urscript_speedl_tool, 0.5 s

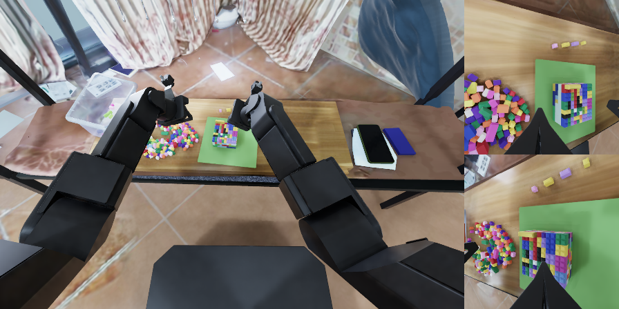R 10 521 416, -43 82 38, 87 49 -8, 0. L -137 522 438, 47 80 37, 88 -47 -9, 0. Base. Camera 612, 0 87 50, 100 0 0

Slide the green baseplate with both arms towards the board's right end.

speedl(in_tool([0.000, 0.000, 0.000, 0.00, 0.00, 0.00]), a=5) # right
rq_move(255) # right
speedl(in_tool([0.000, 0.000, 0.000, 0.00, 0.00, 0.00]), a=5) # left
rq_move(255) # left
set_base([-0.014, -0.049, 0.000])
